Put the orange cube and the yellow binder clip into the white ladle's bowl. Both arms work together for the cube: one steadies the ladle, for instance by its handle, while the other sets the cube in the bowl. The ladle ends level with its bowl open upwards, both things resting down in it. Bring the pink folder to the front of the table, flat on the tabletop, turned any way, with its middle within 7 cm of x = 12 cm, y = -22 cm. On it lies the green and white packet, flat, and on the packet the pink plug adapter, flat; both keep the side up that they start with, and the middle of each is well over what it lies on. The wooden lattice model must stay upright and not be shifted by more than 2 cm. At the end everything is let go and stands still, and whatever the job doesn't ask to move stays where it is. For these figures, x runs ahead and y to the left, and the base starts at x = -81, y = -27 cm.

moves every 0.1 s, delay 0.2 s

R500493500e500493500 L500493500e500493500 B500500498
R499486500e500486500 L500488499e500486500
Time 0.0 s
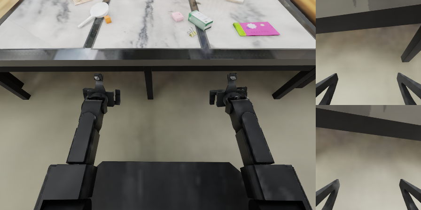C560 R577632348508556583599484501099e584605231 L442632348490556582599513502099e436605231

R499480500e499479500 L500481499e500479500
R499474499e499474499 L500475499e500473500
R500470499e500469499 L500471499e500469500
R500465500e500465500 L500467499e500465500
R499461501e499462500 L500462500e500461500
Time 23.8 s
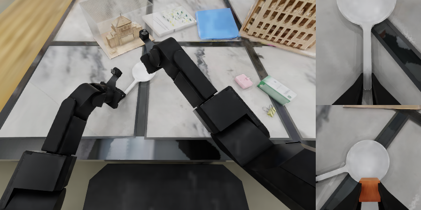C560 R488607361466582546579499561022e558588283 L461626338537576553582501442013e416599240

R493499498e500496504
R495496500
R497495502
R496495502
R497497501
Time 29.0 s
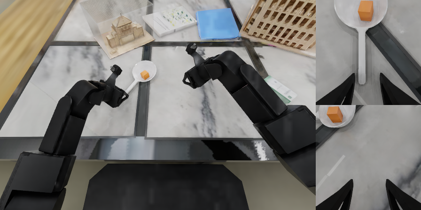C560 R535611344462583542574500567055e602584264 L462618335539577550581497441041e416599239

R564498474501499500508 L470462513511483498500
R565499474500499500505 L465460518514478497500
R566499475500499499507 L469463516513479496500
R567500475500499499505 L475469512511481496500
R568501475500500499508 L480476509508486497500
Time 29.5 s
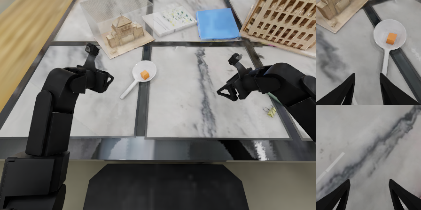C560 R567610332460581542572500570065e625571245 L448599343524564573595501467041e417600239

R570504475499501499506 L486481506506491498500
R570504475498501499508 L490488504504495500500
R571504475498501498505 L495492502503497500500
R566503478499501498506 L496496500
R562504479498501499505e510474484 L496496500
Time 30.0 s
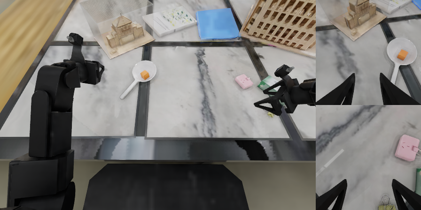C560 R598610320457580541569499573076e639553230 L443593346516558580598499481041e422602239

R546504485498502499505e505485489 L495497500
R535503490499503499500 L495497500
R516502493 L497498499
R509501497 L499498499
R501501499
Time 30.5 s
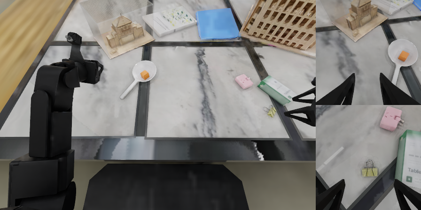C560 R618611313458581541569500572081e642544225 L442592346515557581598500482041e422602239

hold
hold
R497510501500499500500
R494519503500498500500
R489525508501498502495
R485526511501497502495
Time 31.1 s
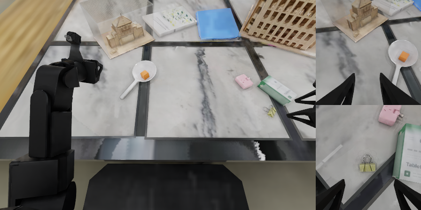C560 R619615312459582539568499573081e642546225 L442592346515557581598500482041e422602239

R488520511501499502494
R490514510
R491511509
R490510509
R491508507
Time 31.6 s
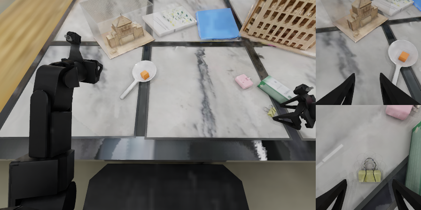C560 R615625315458582539566499575074e638555229 L442592346515556581598500482041e422602239

R494505505
R496502505500499500495
R496500504500499500495
R496500505501500501492
R496500503501500501492
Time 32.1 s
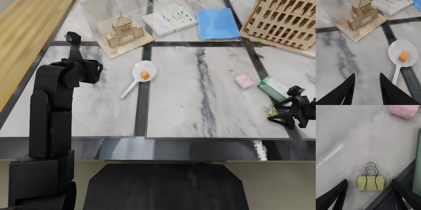C560 R613627317457582538566500575070e637557230 L442592346515556581598500482041e422602239

R497500503500500501492
R497500503500500500492
R497500503501501501492
R497499503501500501492
R497499501500500500492
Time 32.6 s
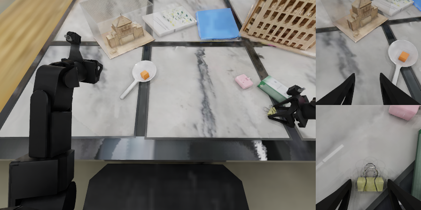C560 R613627317456581539566499575055e637557231 L442592346515556581598500482041e422602239

R498499500500500500492
R497499501500500501492
R497499500500500501492
R498500500500500500492
R498500501500500500492
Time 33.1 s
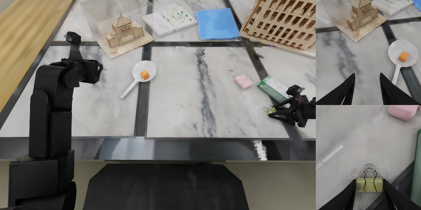C560 R613627317456581539566499575041e637557231 L442592346515556581598500482041e422602239

R498499500500500500492
R498499500500500500495
R498500500500500500495
R499500499500499500506
hold
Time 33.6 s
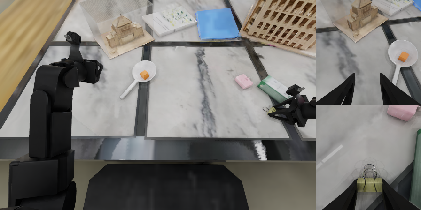C560 R613627317457581539566499575038e637557231 L442592346515556581598500482041e422602239

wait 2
R499488500
R499476500
R495459503
R494447506
R474459512502498498500
R454476516502496498500
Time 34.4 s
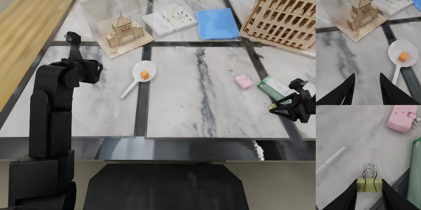C560 R609616319456581539567501574038e637556232 L442592346515556581598500482041e422602239

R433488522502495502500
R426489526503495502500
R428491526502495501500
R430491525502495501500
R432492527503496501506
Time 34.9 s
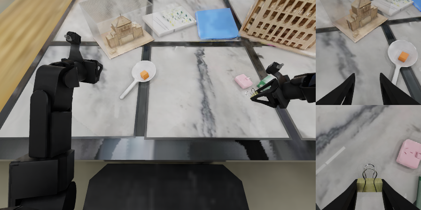C560 R582612328456582536565501576035e631564241 L442592346515556581598500482041e422602239

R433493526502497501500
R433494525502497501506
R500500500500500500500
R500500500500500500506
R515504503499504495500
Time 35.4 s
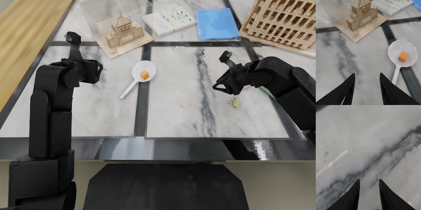C560 R549609338450579535559502581030e618577255 L442592346515556581598500482041e422602239

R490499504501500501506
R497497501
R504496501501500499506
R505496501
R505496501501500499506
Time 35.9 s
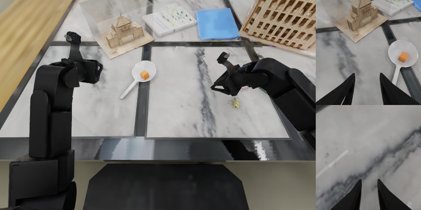C560 R553612338454581535562502578025e617577255 L442592346515556581598500482041e422602239

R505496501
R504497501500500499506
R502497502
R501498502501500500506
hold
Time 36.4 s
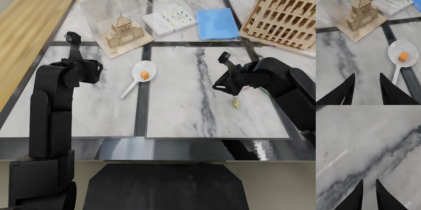C560 R554611339454581536562501578019e617577255 L442592346515556581598500482041e422602239

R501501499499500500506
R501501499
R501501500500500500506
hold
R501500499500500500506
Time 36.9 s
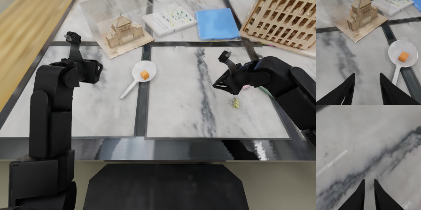C560 R554611339454581536562500578014e617576256 L442592346515556581598500482041e422602239

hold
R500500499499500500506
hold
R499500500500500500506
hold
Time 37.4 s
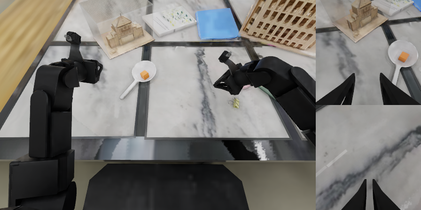C560 R555611339455581536562500578008e618576255 L442592346515556581598500482041e422602239

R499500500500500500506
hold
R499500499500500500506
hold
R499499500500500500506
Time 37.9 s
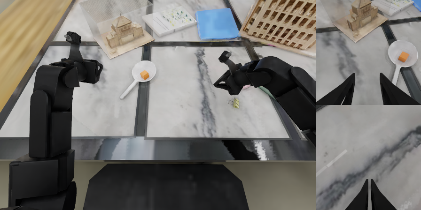C560 R555611339455581536562500578003e618576255 L442592346515556581598500482041e422602239

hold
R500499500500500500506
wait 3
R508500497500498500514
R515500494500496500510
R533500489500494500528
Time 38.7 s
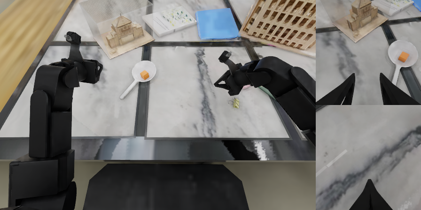C560 R554611338454581535560500580003e619575255 L442592346515556581598500482041e422602239

R546502485500492499522
R556503484499492498537
R556505482499492499526
R551505484499493499533
R548505485499494499521
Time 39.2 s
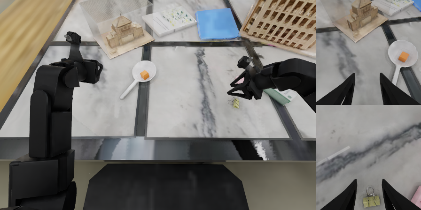C560 R571609330446580527543499590053e628566250 L442592346515556581598500482041e422602239

R536504490499496499519
R527503493499499499510
R514502497499500499506
R508501499
R505501499
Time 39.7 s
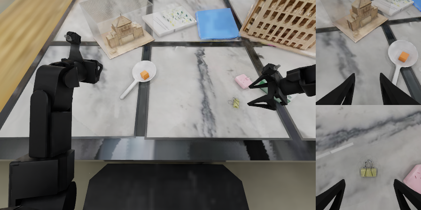C560 R585611326444580522536499593080e633559247 L442592346515556581598500482041e422602239

R504500499
R504500499
R504500499
R503501499
R502501499
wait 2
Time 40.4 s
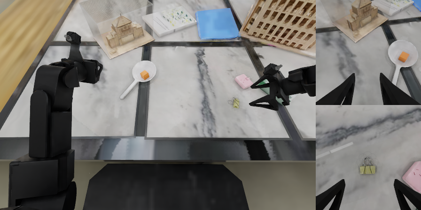C560 R586611326445580522536499593080e633559246 L442592346515556581598500482041e422602239

hold
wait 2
R496508501
R492517502
R487524502
R480527503499499502500
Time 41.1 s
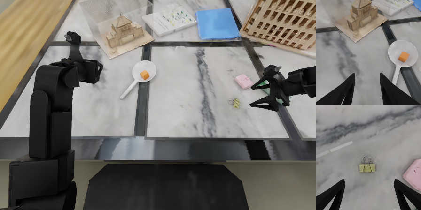C560 R587614326447582523537498593080e632560247 L442592346515556581598500482041e422602239

R482521503
R486515504
R488512503
R487512503
R488510502
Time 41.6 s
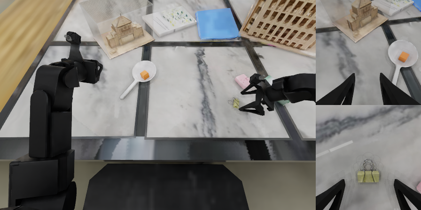C560 R582624327446582522536499593080e628567248 L442592346515556581598500482041e422602239

R491508502
R494504501500499501495
R494502501500499501495
R494500501500499501492
R494500501500499501492
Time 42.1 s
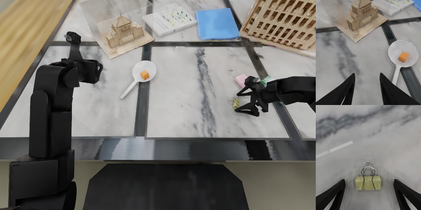C560 R580627327446581522536499593076e626569249 L442592346515556581598500482041e422602239

R494499502500500501492
R494499502500500501492
R495499502501499501492
R497498501501499500492
R499498501500500499492
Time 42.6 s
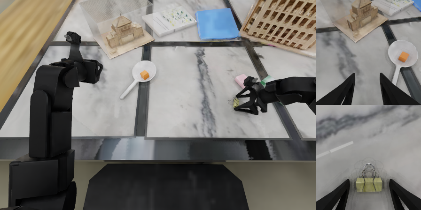C560 R579627327445581522536499593061e626569250 L442592346515556581598500482041e422602239

R498498501500500500492
R499499500500500500492
R499499500500500500492
R499499500500500500492
R499499500500500500492
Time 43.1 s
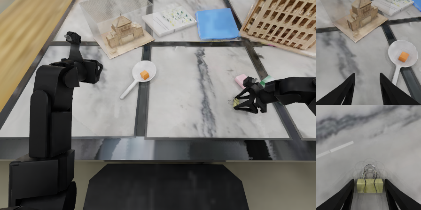C560 R579627327446581521536500593046e626569250 L442592346515556581598500482041e422602239

R499499500500500500492
R500499501500500500492
R500499500500500500492
R499500499500500500495
R499499500500500500495
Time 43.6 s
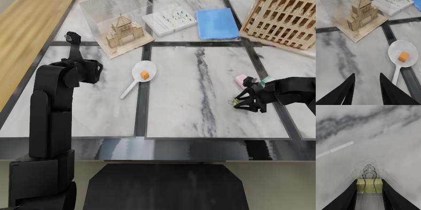C560 R579627327445581521536500593038e626569250 L442592346515556581598500482041e422602239

R500499501500500500506
hold
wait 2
R499489499
R499478500
R497462502
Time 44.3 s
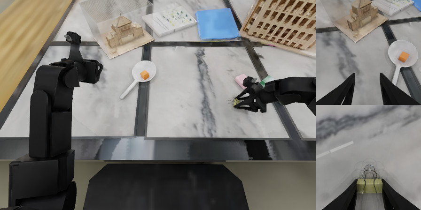C560 R578627327445581520536501593038e626568250 L442592346515556581598500482041e422602239

R497451505
R479456516504501498500
R460469522504503499500
R439485521502503501500
R430492522502502502500
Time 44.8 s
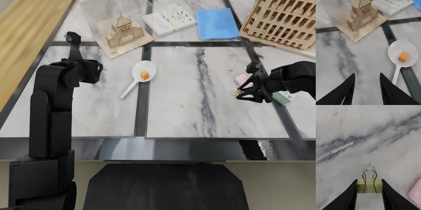C560 R572612331448582523542501591038e626567253 L442592346515556581598500482041e422602239

R430491525503502502500
R436491527503504501500
R436491526502504501500
R435492525501504501500
R436493527501505501500
